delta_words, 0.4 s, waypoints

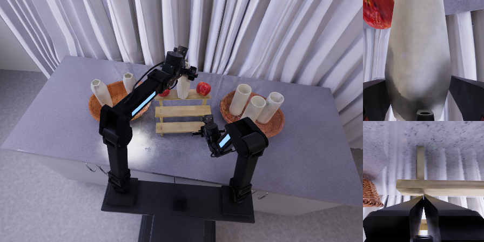R 148 924 539, -9 57 82, -99 0 -11, 0. L 29 641 695, 37 47 80, -91 1 41, 72. Camera 990, 2 85 53, 100 -2 0

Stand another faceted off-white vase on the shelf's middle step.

R right 6 down 23 near 17 tipnear 6 tipright 2 L left 17 up 10 near 39 tipnear 1 tipleft 1 open 1
